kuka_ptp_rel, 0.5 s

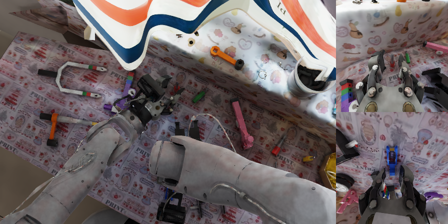R joints 7 -107 -49 -79 -98 -43 -16, 258 67 14, -8 -3 -100, -29 96 0, 37. L joints 90 -84 -82 -77 90 -11 15, 480 174 56, 94 -31 -17, -32 -95 -1, 34. Camera 202 52 1030, 20 11 -97, 46 -89 0

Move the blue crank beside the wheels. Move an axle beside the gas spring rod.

R: PTP_REL {A1 0.03, A2 0.39, A3 0.22, A4 -0.60, A5 0.13, A6 0.00, A7 1.09}
R: GRIP(0.0)
L: PTP_REL {A1 -0.04, A2 0.14, A3 0.09, A4 0.01, A5 0.22, A6 0.06, A7 0.16}
L: GRIP(0.0)
